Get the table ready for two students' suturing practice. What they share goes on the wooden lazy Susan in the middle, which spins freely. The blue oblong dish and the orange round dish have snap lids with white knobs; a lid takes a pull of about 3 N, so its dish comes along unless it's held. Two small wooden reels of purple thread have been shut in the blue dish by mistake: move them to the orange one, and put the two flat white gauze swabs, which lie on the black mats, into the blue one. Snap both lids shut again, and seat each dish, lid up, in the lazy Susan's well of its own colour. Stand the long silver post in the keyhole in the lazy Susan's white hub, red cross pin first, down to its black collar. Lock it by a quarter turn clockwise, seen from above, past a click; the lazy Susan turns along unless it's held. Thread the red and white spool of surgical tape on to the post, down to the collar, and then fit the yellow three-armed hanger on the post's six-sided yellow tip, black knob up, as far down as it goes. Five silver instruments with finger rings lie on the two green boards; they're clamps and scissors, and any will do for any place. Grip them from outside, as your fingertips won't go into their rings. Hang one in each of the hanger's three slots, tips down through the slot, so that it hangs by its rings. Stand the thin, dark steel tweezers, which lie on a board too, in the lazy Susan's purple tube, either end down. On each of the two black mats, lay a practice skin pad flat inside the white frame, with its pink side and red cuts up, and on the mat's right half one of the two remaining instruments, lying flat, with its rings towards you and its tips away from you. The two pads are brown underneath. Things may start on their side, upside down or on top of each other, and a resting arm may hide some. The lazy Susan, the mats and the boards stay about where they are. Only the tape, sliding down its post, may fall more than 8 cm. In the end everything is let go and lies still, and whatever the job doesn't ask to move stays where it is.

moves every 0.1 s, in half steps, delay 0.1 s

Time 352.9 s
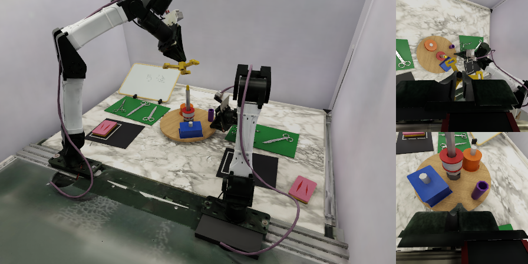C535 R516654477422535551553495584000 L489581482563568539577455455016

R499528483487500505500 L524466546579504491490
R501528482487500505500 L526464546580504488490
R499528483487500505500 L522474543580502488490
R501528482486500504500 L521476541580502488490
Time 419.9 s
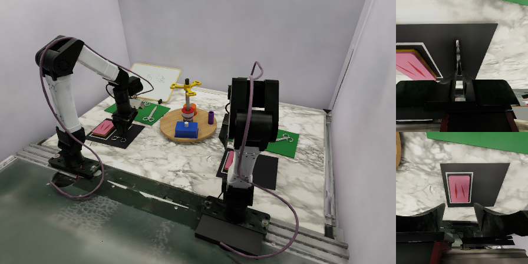C535 R538644425509595529595501469081 L421662472499600500594501466017

L502512506
L502508504
L502508504
L502508506
L502508506
L502508506
L502508506
L502508506
L502508506
L502506506
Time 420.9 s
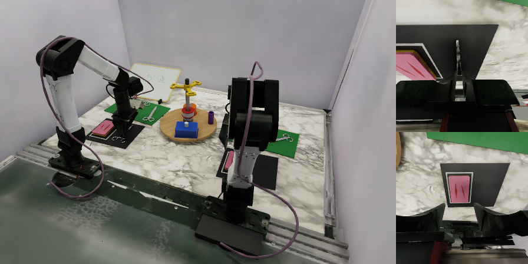C535 R538644425509595529595501469081 L421662472499600500594501467017

L502502506
L502502506
L502502506
L502502506
L502502506
L502502506
L502502506
L502502506
L502502506
L502502506
L502502506502500499514
L502502506502500499514
L502502506502500499513
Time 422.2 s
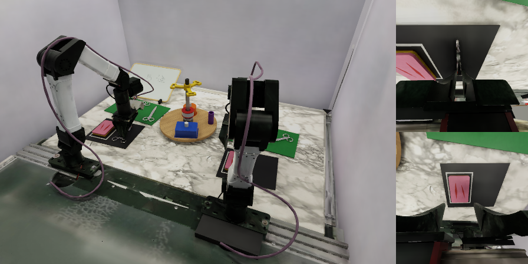C535 R538644425509595529595501469081 L421663472499600499595501468022

L506502504
L506502504
L506502504
L506502504
L504492500500502500500
L500484496
L500472494499504503500
L497460493497504503500
L499442503499506503500
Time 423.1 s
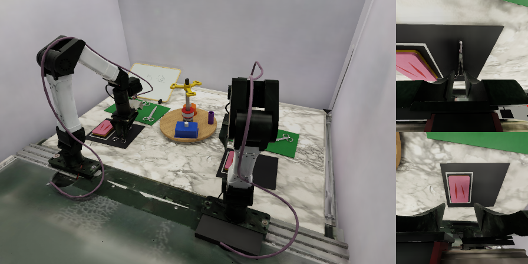C535 R538644425509595529595501469081 L420663472498600499595501469029

L498426510503510501500
L499424529503512501500
L499428544503516501500
L499438565501516502536
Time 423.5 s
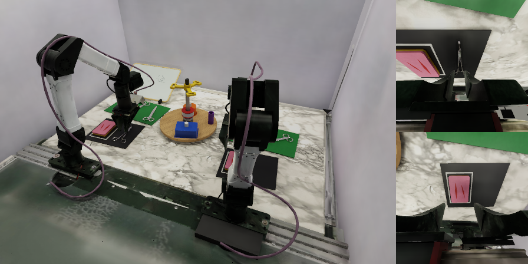C535 R538644425509595529595501469081 L422656476499600500594501467029

L496454573499518503536
L490470565493516505526
L490474560493516505500
L495472565493516503500
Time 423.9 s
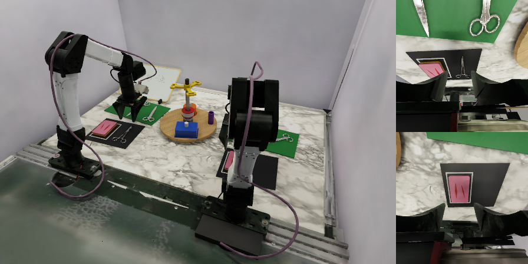C535 R538644425509595529595501469081 L425652489500600503593501462065

L498470572494516502500
L499472576494516500500
L498472572494516500500
L499470570494516500500
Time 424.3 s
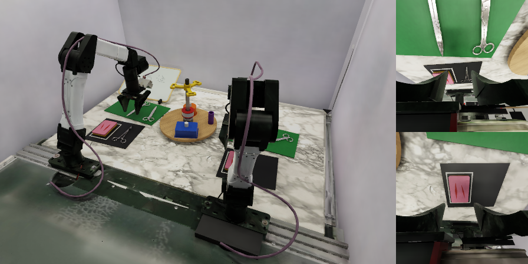C535 R538644425509595529595501469081 L426651504501600503591501458065

L501472569496514500500
L502472568497514499500
L502474568497512499500
L497476545497512499500
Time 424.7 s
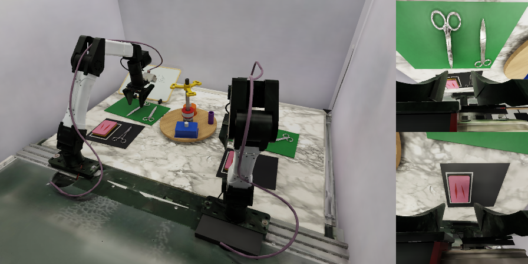C535 R538644425509595529595501469081 L429651519502600505589500455065

L497480540498510501500
L495484530498508501500
L501484539502508499500
L499486533502506499500
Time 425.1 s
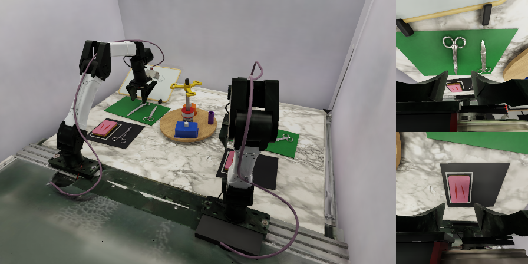C535 R538644425509595529595501469081 L431651528503600507588500453065

L495490519
L495490513500506500500
L494490507
L492486501
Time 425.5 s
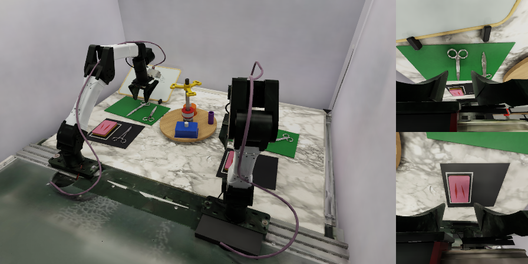C535 R538644425509595529595501469081 L432654534504600508588500452065

L492486501
L491488495
L491490493
L492484490
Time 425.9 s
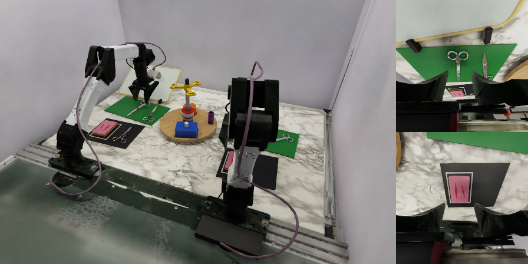C535 R538644425509595529595501469081 L432655534504600508588500452065

L491478489
L492476490
L492476490
L492476490
L492476490
L492476490
L492476492
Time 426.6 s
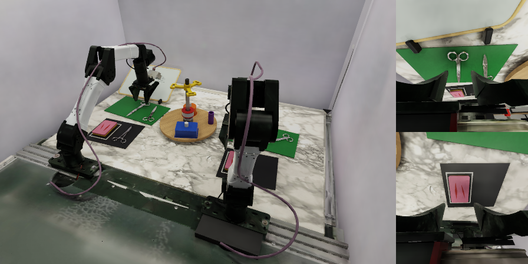C535 R538644425509595529595501469081 L432655534504600508587500451065

L493476494
L497476497
L500478500
L503478503
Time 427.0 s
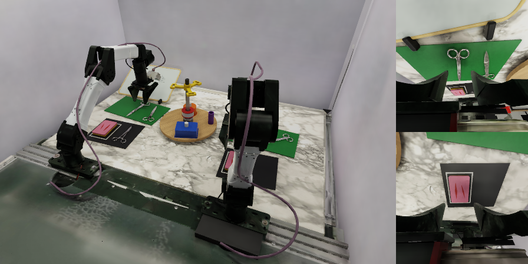C535 R538644425509595529595501469081 L430655533503600505587500450065

L504478505506498498500
L504482505
L504490505
L503498503
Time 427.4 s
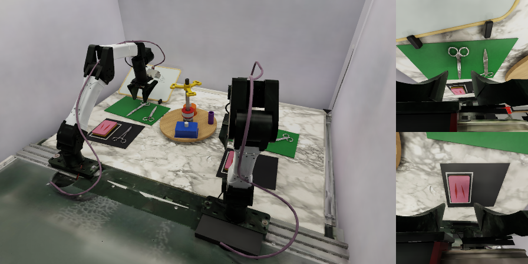C535 R538644425509595529595501469081 L431652533504600507587500450065

hold
L502504499
L502504499
L500504500
L500504500
L500504500
L500504500
L500504500
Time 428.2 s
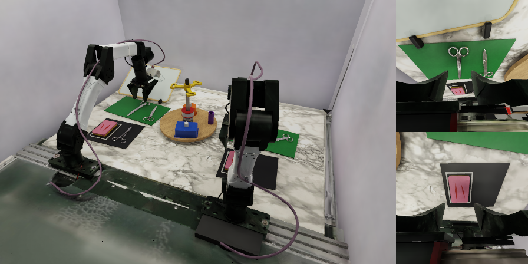C535 R538644425509595529595501469081 L431652533504600508587500450065

L500504500
L501510508503502501465
L504518516506502500465
L502530516506504500475
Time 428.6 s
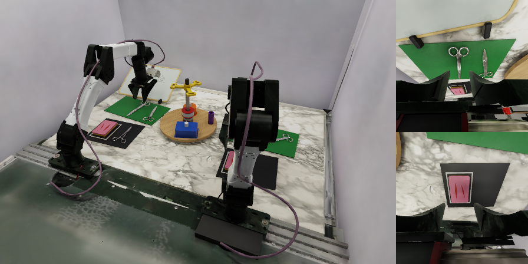C535 R538644425509595529595501469081 L431652533504600508587500451044

L500544515506504500500
L495558504501504502500
L495560498497504503500
L496550500
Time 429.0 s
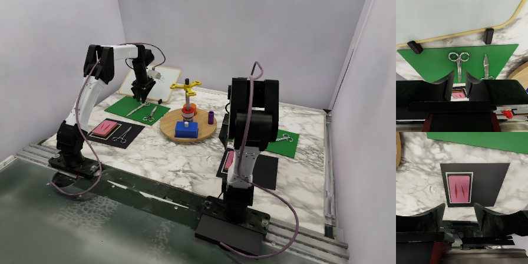C535 R538644425509595529595501469081 L431656535505599510587501451031

L496542500
L493546494495504504500
L492542492493504505500
L493540494495504504500
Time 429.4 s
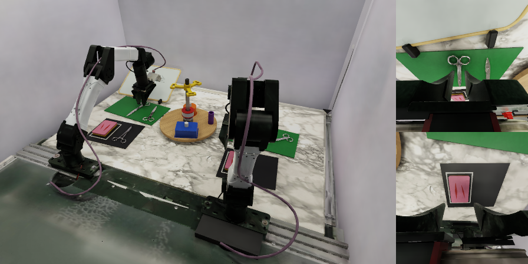C535 R538644425509595529595501469081 L431659535505599510587501451031

L492542492493504505500
L494546490493504505500
L493540488493504505500
L495534487493502505500
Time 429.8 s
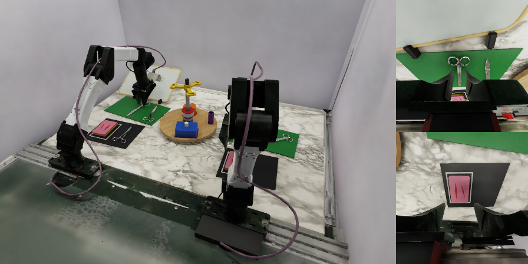C535 R538644425509595529595501469081 L431659535505599511587501451031

L493530488493502505500
L492528490493502505500
L492528490493502505500
L492528490493502505500
L492528490493502505500
L492528490493502505500
L492528490493502505500
L494528490493502505500
L494526490493502505500
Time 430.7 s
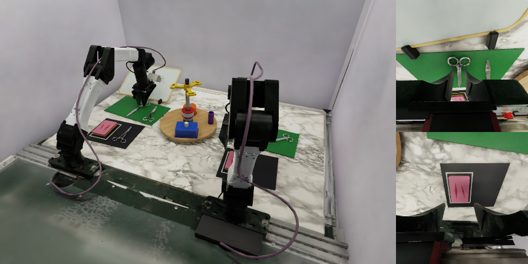C535 R538644425509595529595501469081 L431660535505599510587501451031

L494520492494502502500
L497510497
L497508497
L498508496
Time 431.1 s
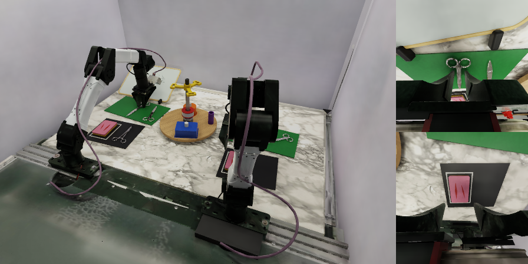C535 R538644425509595529595501469081 L431662534504600508587500450031

L498508496
L498508496
L498506496
L498506496
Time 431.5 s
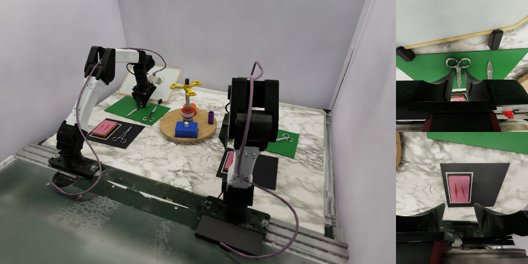C535 R538644425509595529595501469081 L431662534505600508586500450031

L498506496
L498506496
L498506496
L498506496
L498506496498500501469
L498506496498500501469
L495508498499500503480
L497506499499500503488
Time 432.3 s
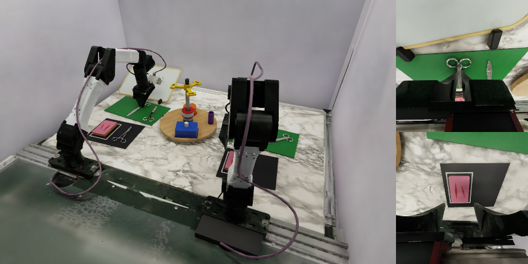C535 R538644425509595529595501469081 L431662534505600508586500449013

L497506499499500503488
L497506497499500503488
L497506499
L496506500
L496506500
L496506500
L497506499
L497506499
L497506499
L496506500
L497506499
L496506500
L497506499
L497506499
L497506499
R509500511501504502500 L493496494
R519500525503510503500 L492486490497500503490
R542502539502522506492 L496468491497502499490
R561500553502532506492 L499450492500506496490
R578498563505540507494 L499430483504510490490
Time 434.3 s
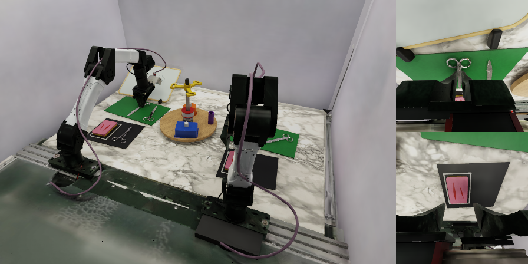C535 R540645426509596525594500465077 L431662534505600508586500449013

R581500564505542507500 L500412474506512484490
R571500557505538507500 L502400469509510481490
R566500550502536506500 L508378466513510473490
R562500544500536506500 L515358468518512466490
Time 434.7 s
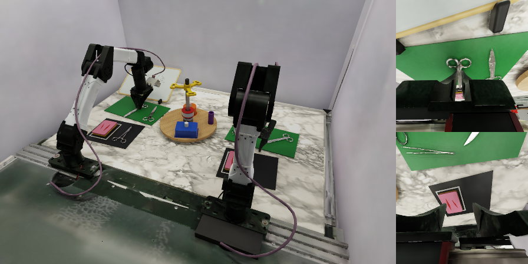C535 R552647433512597521585501447074 L428661528504600503583498445013

R562500539498536505500 L520342464522514460490
R544500523498528505500 L523360482524510464490
R528500510497520503500 L526382494522508469490
R532500510495522504500 L527390487521508467490
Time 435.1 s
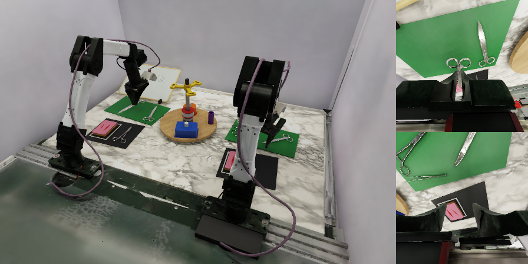C535 R560648439513597519576502436074 L427649521513599505580492440013

R550500520493530505500 L523390467518512464490
R569504530493536505500 L523370451520514459490
R559504521493532503500 L526362468524512460490
R554504516491532504500 L529356466525514457490
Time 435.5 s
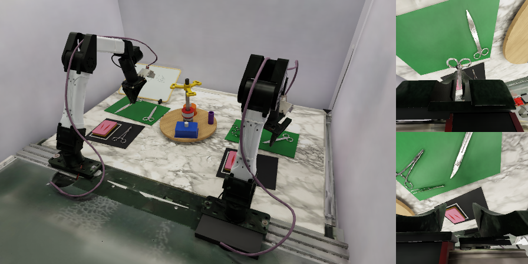C535 R567648444513598515569502427074 L427644515520598504577487437013

R554502516491534504500 L530364457521516457490
R564502523489538505500 L529372440516518456490
R557504513491534504500 L527382445514516462490
R560504514489534505500 L530380448517516458490
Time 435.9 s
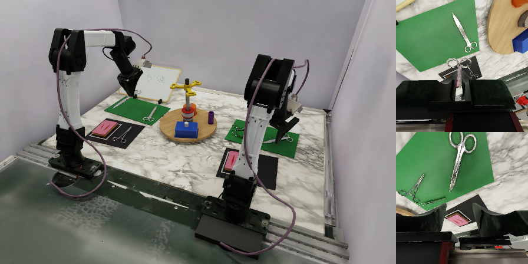C535 R575649450513599511558502419074 L428632509533594508571481432013

R564504519489534505500 L534380451518518456490
R576504531491538504500 L534378447519518453490
R565506521490534502500 L531386455519516457490
R561506516490532502500 L537378454522518454490
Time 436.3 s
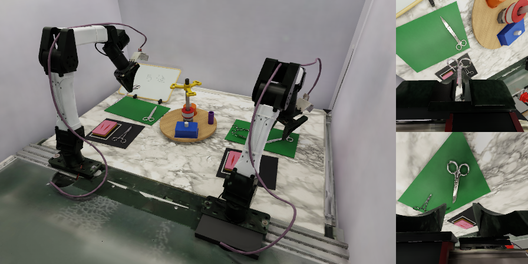C535 R585651457513599508546501411074 L430623503544589509564476427013

R559504517492530501500 L542374450523520451490
R560502525496526500500 L541378448521522452490
R555504518497522499500 L547368446525524446490
R547504509497520499500 L550362444527526441490
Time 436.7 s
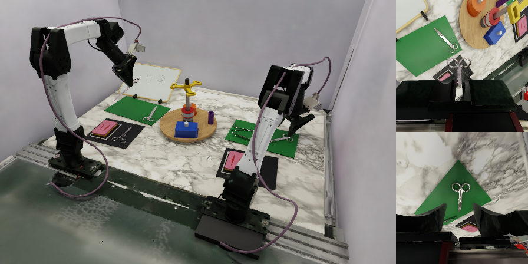C535 R595652465514599507536502407074 L433613499556582511555473421013

R532500498496514500500 L545380453524522449490
R519498494497510499500 L550374458529526445490
R508496488498506501500 L556368462533528443490
R505496487496506502500 L566360460537532437490
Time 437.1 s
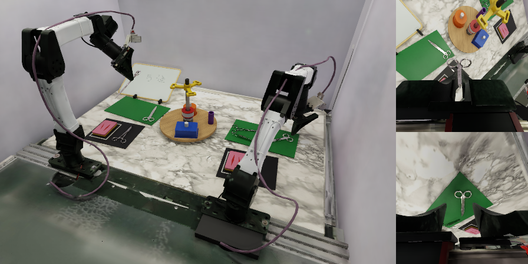C535 R598652467515599508532503405074 L437604494570571510544469415013

R505496487496506502500 L572352455539536432490
R505496487 L558370458534530442490
R506498489 L559370460534530442490
R506498489 L563368459534534440490
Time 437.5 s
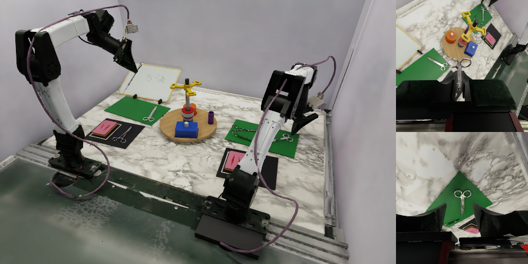C535 R598652467514599507531502405074 L443594492583555510530471409013

R507498491 L574362450531538435490
R508498492 L564374450526534444490
R507500495 L565372443526536442490
R504502498 L566376444526536442490
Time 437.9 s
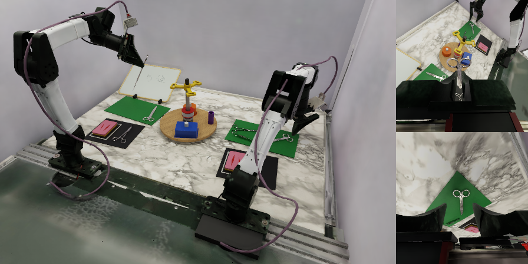C535 R599651466514599506529502404074 L450587491592538505516473405013

L572378444526540437490
L581388455530542438490
L585394469532542437490
L586404482542542439490
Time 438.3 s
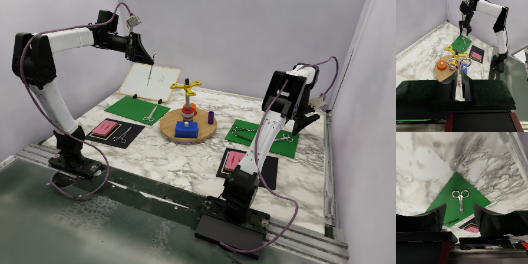C535 R599652466514599506529501404074 L461584489598519496501475403013

L581416492545540442490
L560424488543534452490
L548438484538528460490
L532444478534524468490
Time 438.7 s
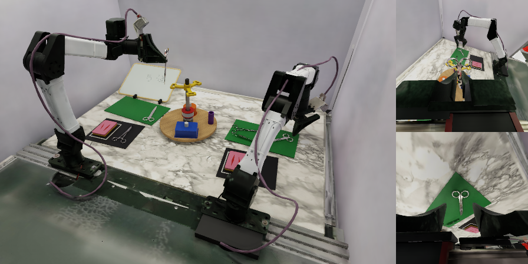C535 R599652466514599505529501404074 L472584493599501487487484402013

L522446476531520476490
L515450474526518480490
L512458471520516485490
L507462471517514489490
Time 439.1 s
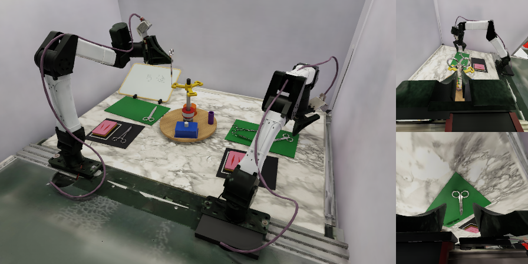C535 R599652466514599505529501404074 L476585494598494481481492402013

L507466471514512492490
L506466467512512493490
L505468465508512494490
L505472465508512494490
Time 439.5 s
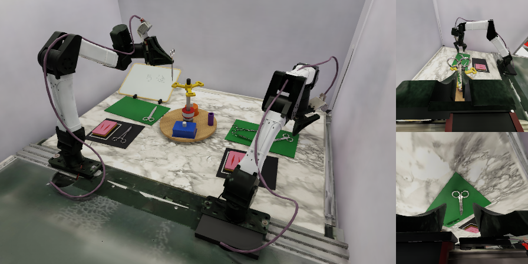C535 R599652466514599506529501404074 L477585495598492480480494402013

L503464466509510496490
L502454469511510495490
L502452469511510495490
L502450469511510495490
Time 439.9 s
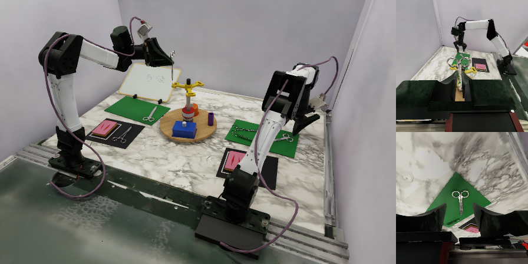C535 R599652466514599506529501404074 L477587495598492480480494402013

L502450469510510494490
L502450469510510494490
L502450469513510495490
L502450469513510495490
L501452471513508495490
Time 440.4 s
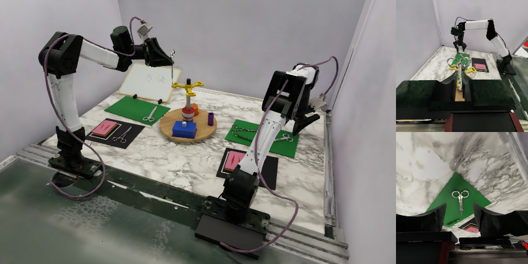C535 R599652466514599506529501404074 L477587495598492480479493402013

L502452473512506493490
L500454480510504494490
L500462489508502494490
L499474498507500495490
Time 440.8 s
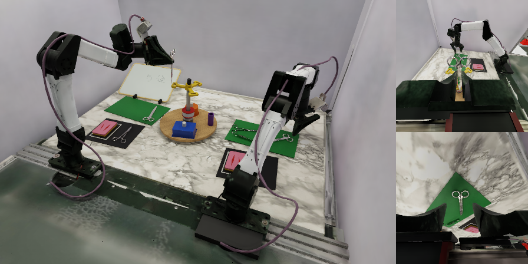C535 R599652466514599506529501404074 L477583491597492476475496403013

L498490505
L497504508
L496508510
L496510510
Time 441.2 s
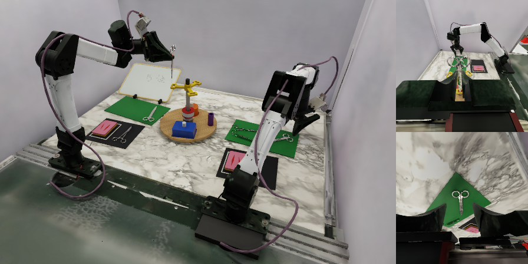C535 R599652466514599506529501404074 L478579490596490474474501403013

L498510510
L498510510
L497510508
L499510507
L500510504
L500510504
L500510504
L497500508500492494490
L494488511502488484490
L492498512499486483490
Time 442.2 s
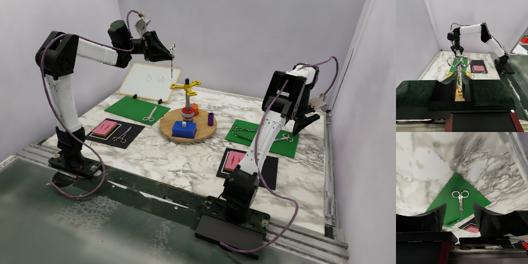C535 R599652466514599506529501404074 L477579490596489475475501403013

L490508508498486484490
L492518508495488489490
L496516506494492492490
L496516506495494493490
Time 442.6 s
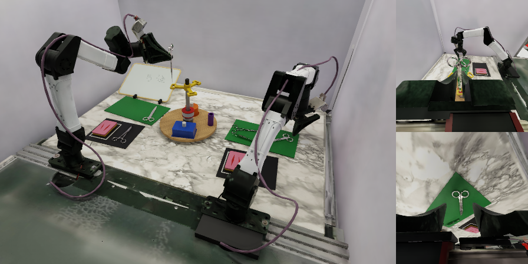C535 R599652466514599506529501404074 L476580491597483480481502402013

L498518505494494496490
L497520503493496499490
L499512503
L502502499497498499490
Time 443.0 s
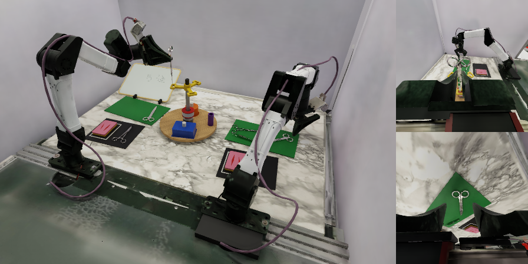C535 R599652466514599506529501404074 L475581491597481482482501402013

hold
hold
hold
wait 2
L500504500
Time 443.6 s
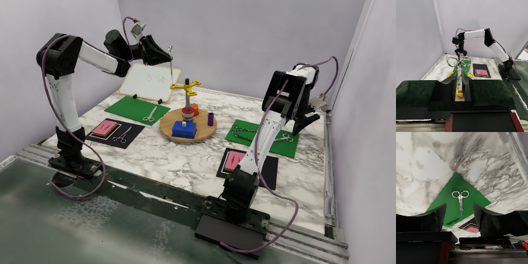C535 R599652466514599506529501404074 L475581491597481483483500402013

hold
hold
hold
hold
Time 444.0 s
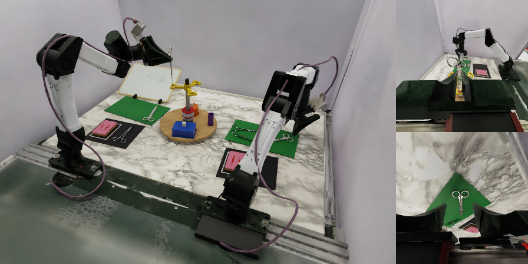C535 R599652466514599506529501404074 L475582491597481484483499401013

L501506497
L502514495502502499490
L502518495
L502518495
L506524498
L508530499501504502490
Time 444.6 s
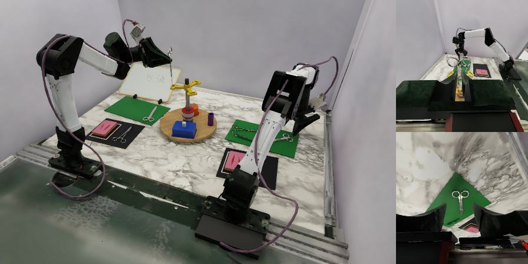C535 R599652466514599506529501404074 L475583490597480484483500401013

L510538504500502504490
L510546504499500507490
L512564504499500509490
L513572501500498511490
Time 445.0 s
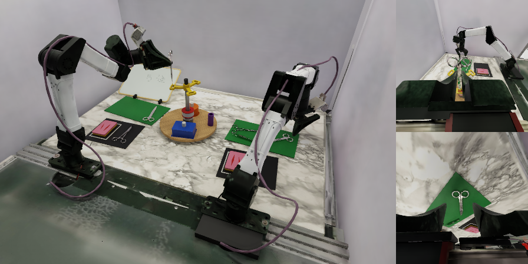C535 R599652466514599506529501404074 L475586491597481484484501401013

L513580499501498513490
L514584496501498513490
L511564495502500510490
L509558496501500508490
